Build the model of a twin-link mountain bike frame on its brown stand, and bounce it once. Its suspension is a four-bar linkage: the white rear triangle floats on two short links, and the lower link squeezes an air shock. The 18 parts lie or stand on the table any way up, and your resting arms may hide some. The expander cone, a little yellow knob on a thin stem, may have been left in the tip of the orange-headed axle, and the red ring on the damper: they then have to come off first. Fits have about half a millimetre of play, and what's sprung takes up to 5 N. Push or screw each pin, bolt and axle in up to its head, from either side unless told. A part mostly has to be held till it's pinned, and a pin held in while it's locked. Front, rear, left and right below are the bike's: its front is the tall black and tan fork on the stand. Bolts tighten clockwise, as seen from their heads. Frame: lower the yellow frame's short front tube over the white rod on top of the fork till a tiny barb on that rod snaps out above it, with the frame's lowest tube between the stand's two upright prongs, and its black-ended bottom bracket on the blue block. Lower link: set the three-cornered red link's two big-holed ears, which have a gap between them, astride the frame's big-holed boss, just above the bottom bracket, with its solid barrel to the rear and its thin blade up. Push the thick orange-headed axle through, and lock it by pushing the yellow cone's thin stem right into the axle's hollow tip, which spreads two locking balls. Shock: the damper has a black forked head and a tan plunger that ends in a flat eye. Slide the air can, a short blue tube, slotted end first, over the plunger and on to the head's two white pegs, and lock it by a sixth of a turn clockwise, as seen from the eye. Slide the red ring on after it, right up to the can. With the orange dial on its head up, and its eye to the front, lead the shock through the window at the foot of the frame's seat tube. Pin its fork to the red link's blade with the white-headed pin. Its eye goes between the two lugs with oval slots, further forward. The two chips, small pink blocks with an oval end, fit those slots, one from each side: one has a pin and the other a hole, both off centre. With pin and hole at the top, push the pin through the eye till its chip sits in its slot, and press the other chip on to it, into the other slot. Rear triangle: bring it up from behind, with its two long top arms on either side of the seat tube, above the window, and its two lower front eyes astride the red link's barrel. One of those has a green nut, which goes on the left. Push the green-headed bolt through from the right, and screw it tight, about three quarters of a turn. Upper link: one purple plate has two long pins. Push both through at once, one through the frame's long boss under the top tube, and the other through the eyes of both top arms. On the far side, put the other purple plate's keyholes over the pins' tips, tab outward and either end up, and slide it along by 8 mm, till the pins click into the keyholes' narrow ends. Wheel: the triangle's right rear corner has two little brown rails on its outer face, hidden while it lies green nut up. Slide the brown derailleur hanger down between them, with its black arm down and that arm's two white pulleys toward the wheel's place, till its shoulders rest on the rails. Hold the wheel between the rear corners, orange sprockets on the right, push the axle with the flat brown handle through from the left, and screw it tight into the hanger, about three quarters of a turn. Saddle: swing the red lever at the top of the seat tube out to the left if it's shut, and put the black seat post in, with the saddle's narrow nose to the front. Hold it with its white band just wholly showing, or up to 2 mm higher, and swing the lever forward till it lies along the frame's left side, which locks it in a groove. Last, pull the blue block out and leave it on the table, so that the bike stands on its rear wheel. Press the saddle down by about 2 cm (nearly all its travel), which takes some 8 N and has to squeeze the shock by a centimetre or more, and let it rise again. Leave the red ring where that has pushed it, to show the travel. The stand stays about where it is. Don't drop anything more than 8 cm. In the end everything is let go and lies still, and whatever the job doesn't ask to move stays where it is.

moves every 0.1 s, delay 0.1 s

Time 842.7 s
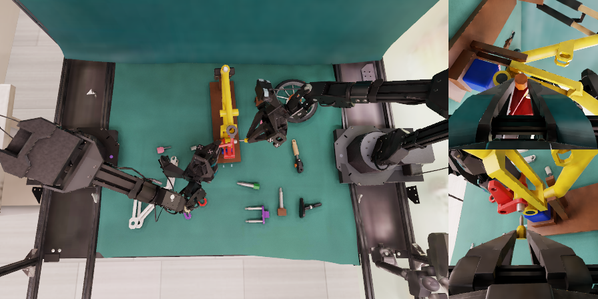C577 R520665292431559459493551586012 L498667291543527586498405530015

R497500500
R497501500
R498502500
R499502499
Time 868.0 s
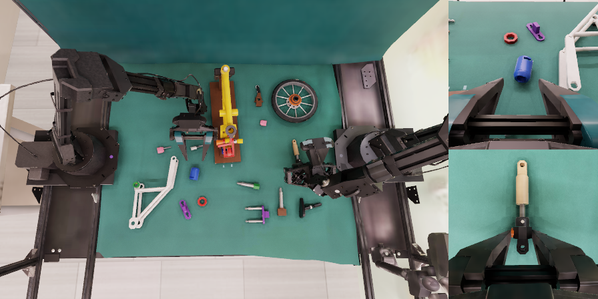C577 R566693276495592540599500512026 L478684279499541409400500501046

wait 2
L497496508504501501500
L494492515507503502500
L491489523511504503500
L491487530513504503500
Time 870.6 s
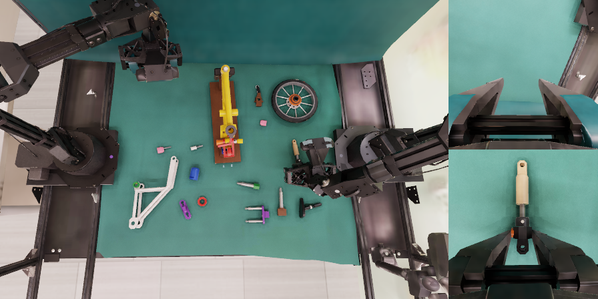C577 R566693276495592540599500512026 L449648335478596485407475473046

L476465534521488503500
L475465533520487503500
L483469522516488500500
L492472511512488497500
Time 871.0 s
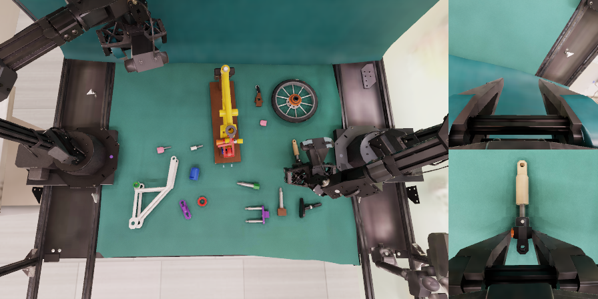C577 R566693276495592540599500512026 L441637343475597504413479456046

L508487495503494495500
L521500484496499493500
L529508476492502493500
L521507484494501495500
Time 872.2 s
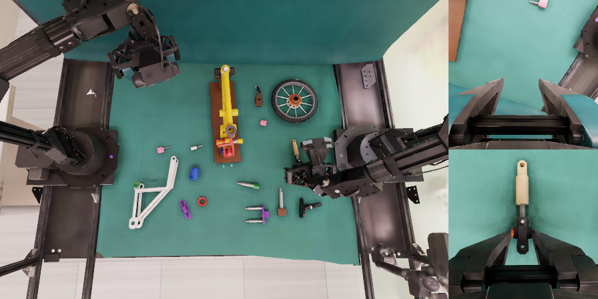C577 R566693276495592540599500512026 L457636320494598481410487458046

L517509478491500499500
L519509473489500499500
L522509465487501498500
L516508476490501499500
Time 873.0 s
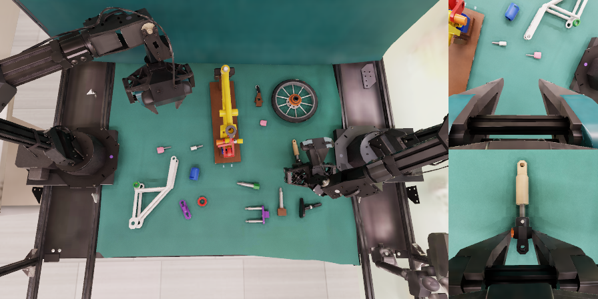C577 R566693276495592540599500512026 L466636299500591458408484465046

L518503461485501500500
L516502462485500500500
L515500461484500500500
L514499460484500501500
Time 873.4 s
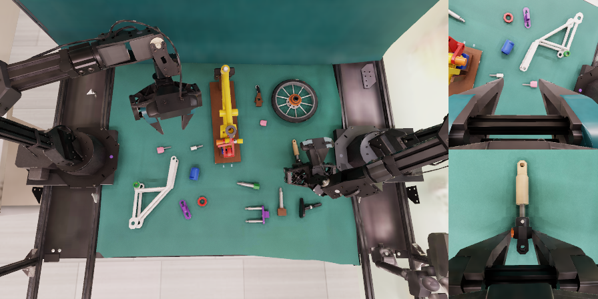C577 R566693276495592540599500512026 L470635287501583445407481470046

L514499463485500502500
L513497462484501502500
L512496461483501502500
L511495465485500502500
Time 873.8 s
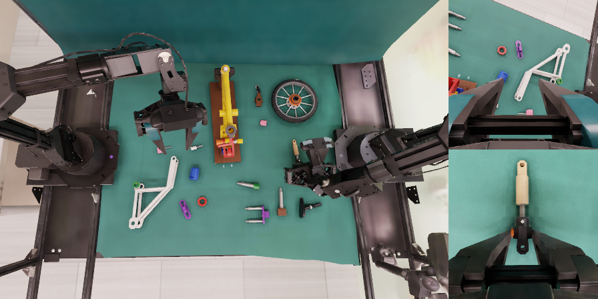C577 R566693276495592540599500512026 L473631272500570429406476476046

L509494464485500504500
L509492463484500504500
L508495469486500504500
L508494469485500504500
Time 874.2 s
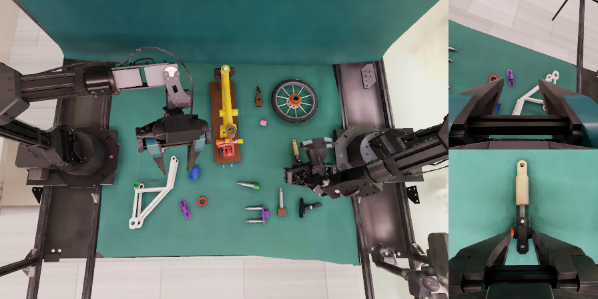C577 R566693276495592540599500512026 L474627261498559419406471481046

L508491467484499505500
L507494475488499505500
L506492474487500505500
L507489470485500506500
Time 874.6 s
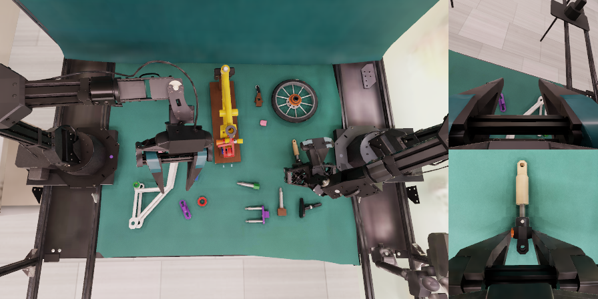C577 R566693276495592540599500512026 L475623250496545411407466487046

L507492475487500506500
L505490471485500507500
L505485468482500508500
L505481464480500510500
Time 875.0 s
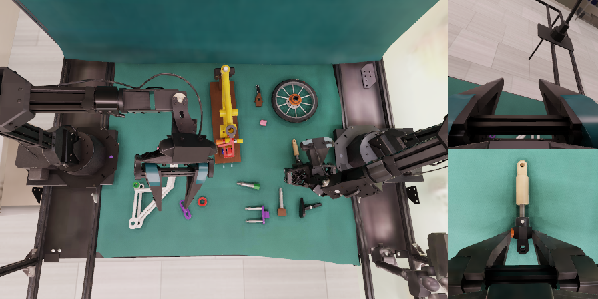C577 R566693276495592540599500512026 L475616239492527404409458496046

L504480463479501511500
L506502470490500508500
L507523476500499506500
L508540488509498502500
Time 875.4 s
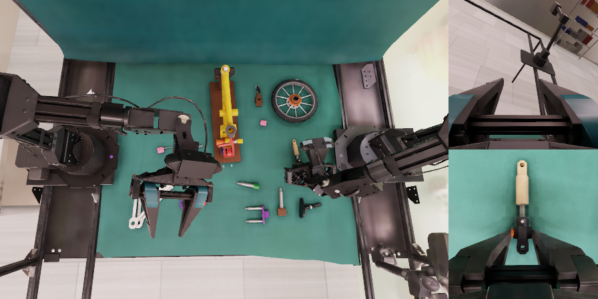C577 R566693276495592540599500512026 L474613228489512401413451503046

L507547498514499498500
L507539503513499498500
L506540507514500497500
L505544508516501496500
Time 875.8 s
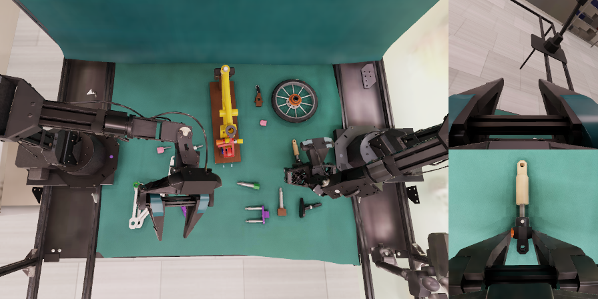C577 R566693276495592540599500512026 L475624227491526404411454496046

L505537507513501497500
L504538509514501497500
L504542512516502496500
L504536509512502497500
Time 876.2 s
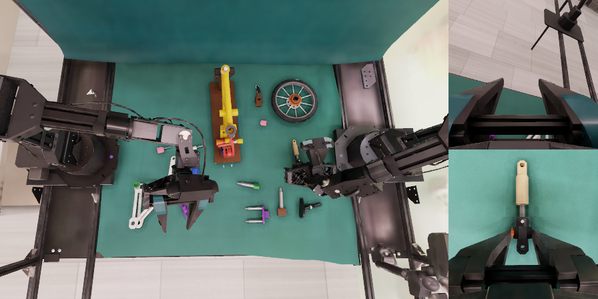C577 R566693276495592540599500512026 L474635230491542410409461491046

L503536512513503496500
L502540516515504495500
L503533512512503497500
L503534514513503497500
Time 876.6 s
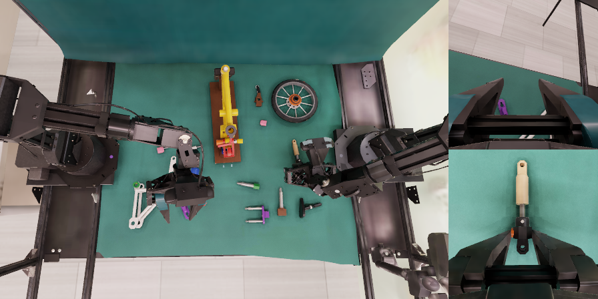C577 R567693276495592540599500512026 L474646235491557418406469489046

L502538518516505495500
L502542523518507493500
L502543526519508493500
L503540527519508494500
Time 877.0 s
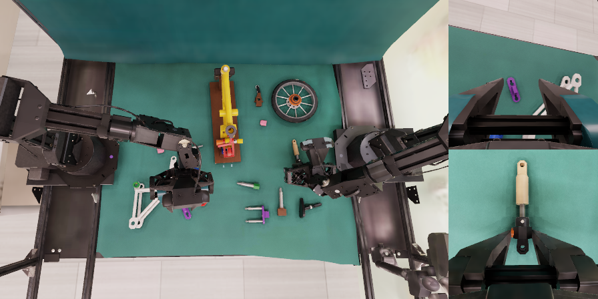C577 R567693276495592540599500512026 L474656241491572431403478491046

L503538527518509494500
L502528518512506496500
L502525517511506497500
L503523517511506497500
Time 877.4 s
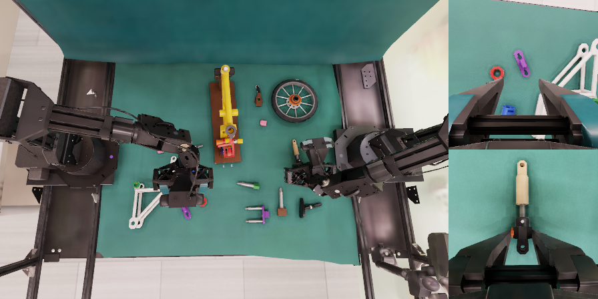C577 R567693276495592540599500512026 L473666250491585447401488497046

L503523518511506497500
L503518512507504498500
L503516511506504498500
L502515511506504499500
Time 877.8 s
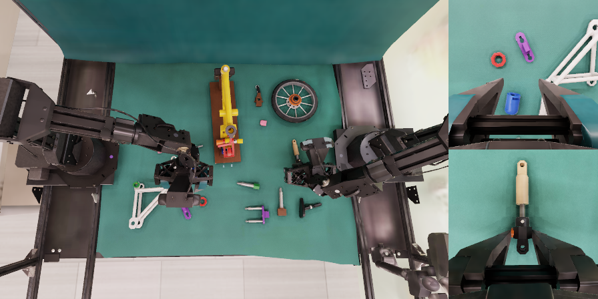C577 R567693276495592540599500512026 L474670254492589456400492502046

L503515511506503499500
L503514510505503499500
L503514509504503499500
L502514508504503500500
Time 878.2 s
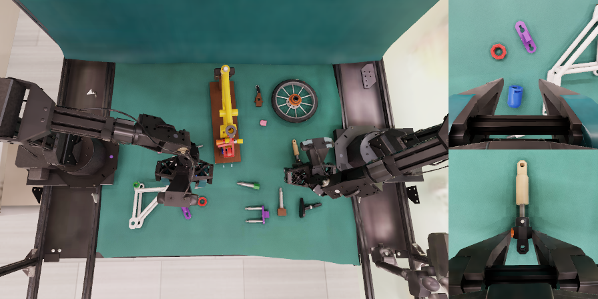C577 R567693276495592540599500512026 L474672257493592461400495506046

L503514509505502500500
L503512508504502500500
L502510505
L502509503
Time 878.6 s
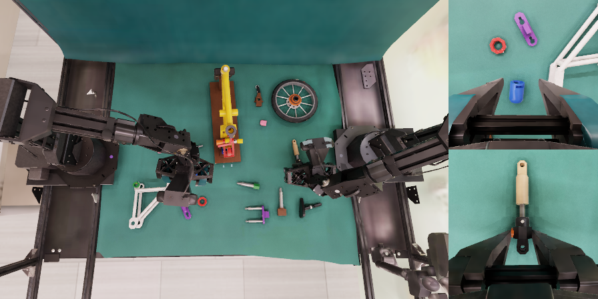C577 R567693276495592540599500512026 L474674259493593465401496510046

L501509502
L501509502
L501506502
L501503501
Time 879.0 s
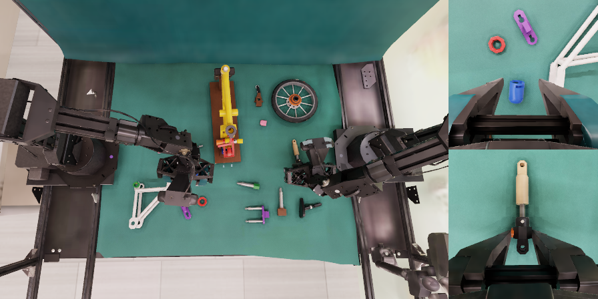C577 R567693276495592540599500512026 L474675260492594465401496510046

L501502501
hold
hold
hold
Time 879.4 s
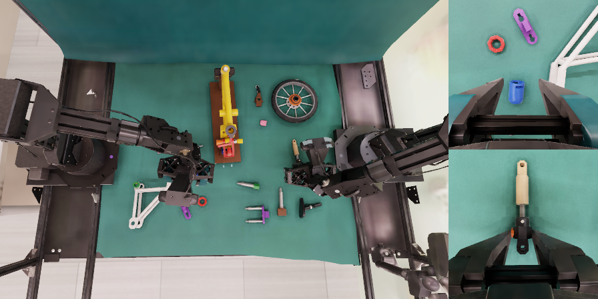C577 R567693276495592540599500512026 L474676260492594466401495510046

hold
L503505510503502498500
L505509517506504497500
L506511520507504497500
L505510519506503497500
L503506513504501498500
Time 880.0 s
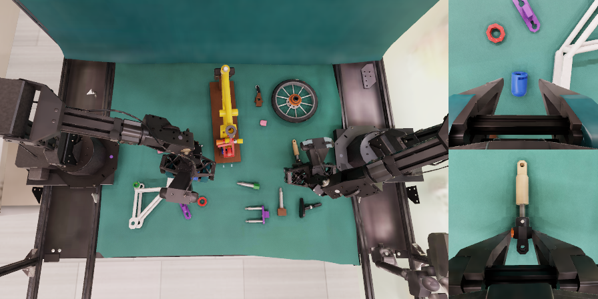C577 R567693276495592540599500512026 L476679265494596473401498515046

L502505511
L501505509502501499500
L501505511
L501505510
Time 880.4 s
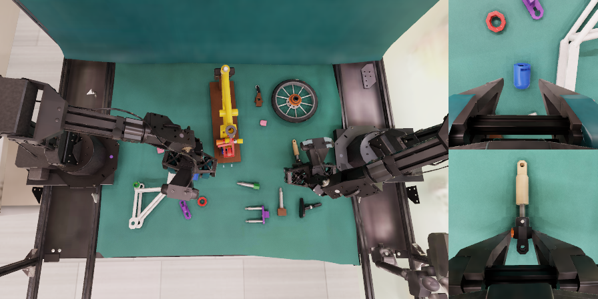C577 R567693276495592540599500512026 L477680268495597475401499516046

L501505510502500500500
L501504509
L501504507501500499500
L501503506
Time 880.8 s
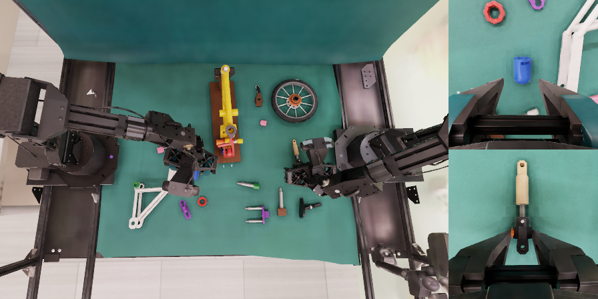C577 R567693276495592540599500512026 L478682270496597477401500517046

L500502504
L498502502
L498501502
L498501502
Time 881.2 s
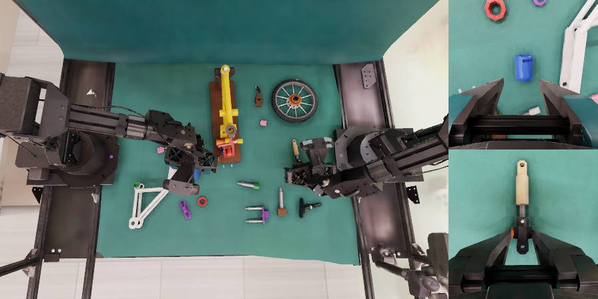C577 R567693276495592540599500512026 L478682271497597477401501517046

hold
hold
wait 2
L500504499502500500500
L500511497504500500500
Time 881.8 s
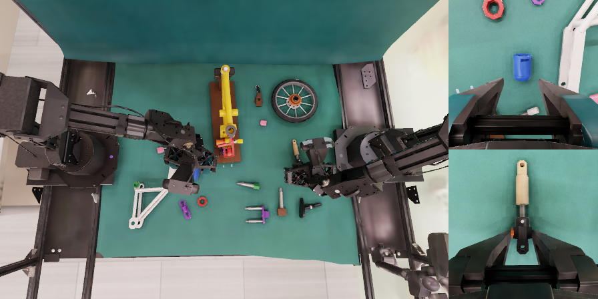C577 R567693276495592540599500512026 L478683272497597477401501517046

L500515496505500500500
L499517492505501500500
L499516492503502500500
L498515493
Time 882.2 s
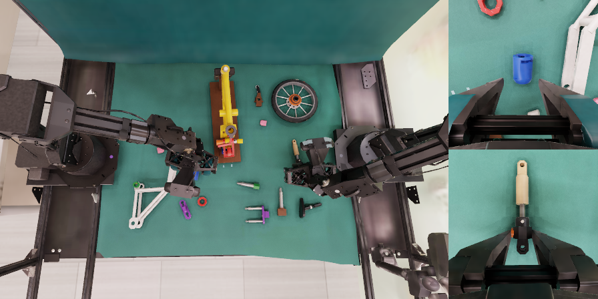C577 R567693276495592540599500512026 L478688271497598482401500517046

L499511495
L499510496
L499509494
L498509494
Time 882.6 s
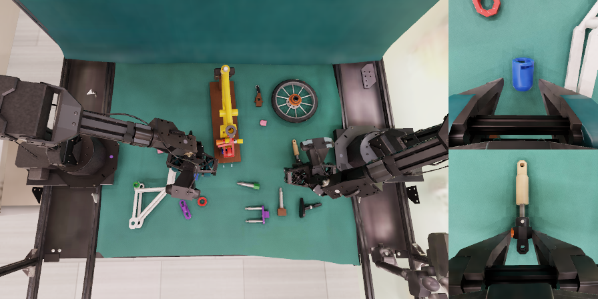C577 R567693276495592540599500512026 L478691271497598483401500516046

L499507494
L498507494
L498505495
L499503495
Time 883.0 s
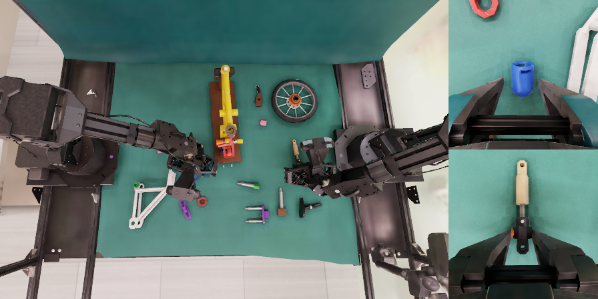C577 R567693276495592540599500512026 L478693271497598483401500516046

L499502495
L499502495
L499501495
L499501495
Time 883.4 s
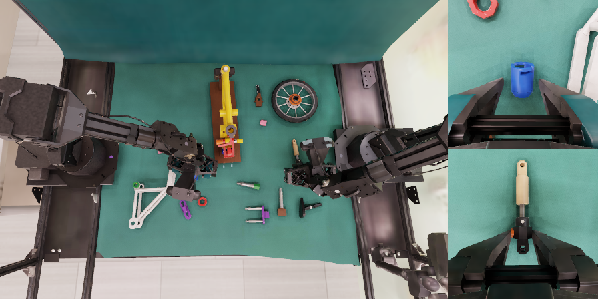C577 R567693276495592540599500512026 L477694270497598483401500517046

L499501496
L499500498
hold
hold
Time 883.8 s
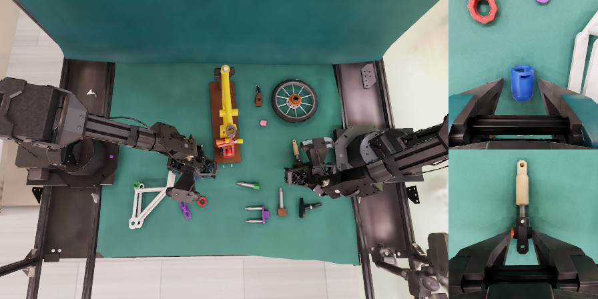C577 R567693276495592540599500512026 L477694269497598483402500517046

hold
L500500500500499500460
L500500500500500500460
L500500500500500500468
L500500500500500500475
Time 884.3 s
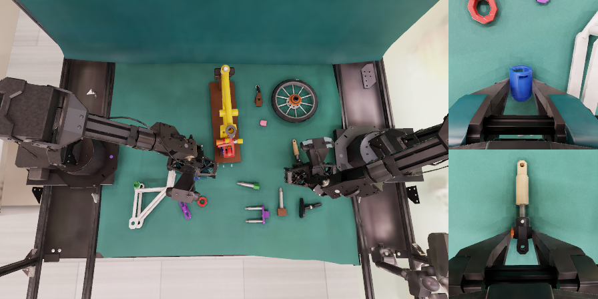C577 R567693276495592540599500512026 L477694269497598483402500517026

L500500500500500500475
L500500500500500500475
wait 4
L500492500
L500483500
L499472504500495500490
L499463507500491500490
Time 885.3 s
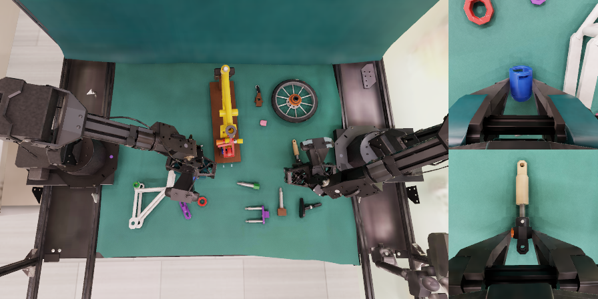C577 R567693276495592540599500512026 L476693269494598483401497517026

L498467512500486501490
L497476517501482502490
L497484520501481501490
L495488519501482501490
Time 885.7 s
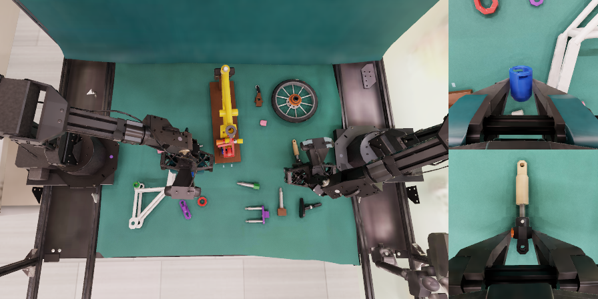C577 R567693276495592540599500512026 L474685272493598482400493500026

L493490517501484502490
L493491515501484503490
L493492514501485502490
L493492513501486502490
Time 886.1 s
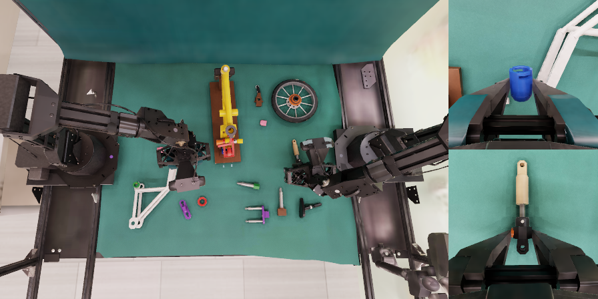C577 R567693276495592540599500512026 L471683276492598482403489480026

L493492513501487502490
L494492513501487502490
L494492513501486501490
L494493514501486501490
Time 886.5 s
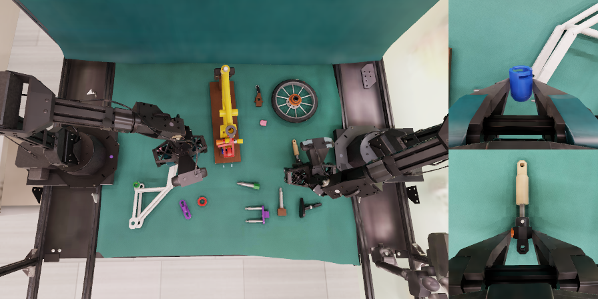C577 R567693276495592540599500512026 L468682279491598481407485465026

L494493514501486501490
L495494513501486501490
L498495514502486500490
L502497516502485499490
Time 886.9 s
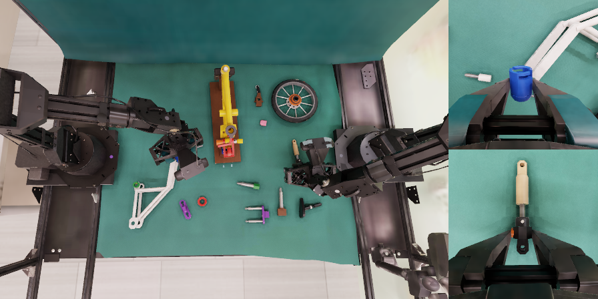C577 R567693276495592540599500512026 L466681282491598481415483450026

L505498518503485498490
L507499519503484497490
L508499521503483497490
L508500522503482497490
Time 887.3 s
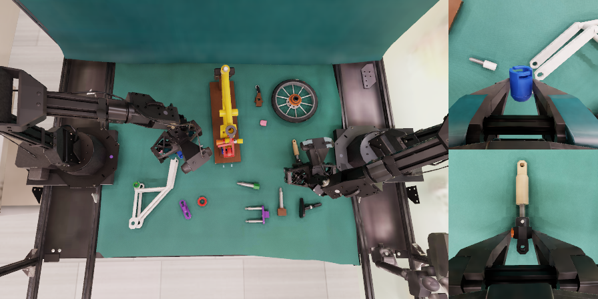C577 R567693276495592540599500512026 L467681286495598483425485435026

L507500523504482497490
L507501523503482497490
L506501520503485497490
L505501518502487497490
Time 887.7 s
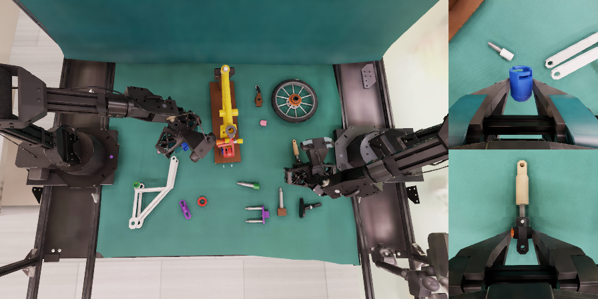C577 R567693276495592540599500512026 L469682293501599486440489421026

L504501515502489498490
L504501515502490498490
L504501515502490498490
L504501516502489498490
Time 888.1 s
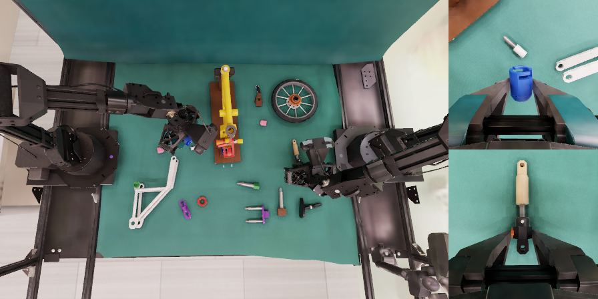C577 R567693276495592540599500512026 L470682297505599488452492413026

L503501517502488498490
L503502518502487498490
L504502520502485498490
L504503522502485498490
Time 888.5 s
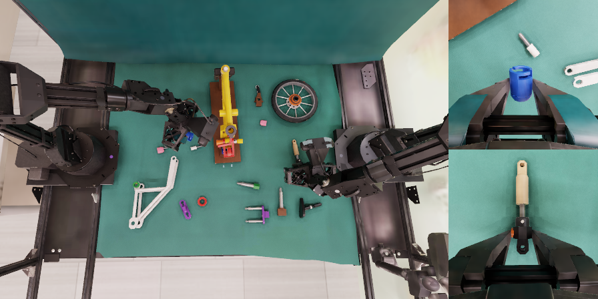C577 R567693276495592540599500512026 L471683301509599491465495406026

L504503523502484497490
L504502524502483497490
L503502523502484497490
L502502521502485497490
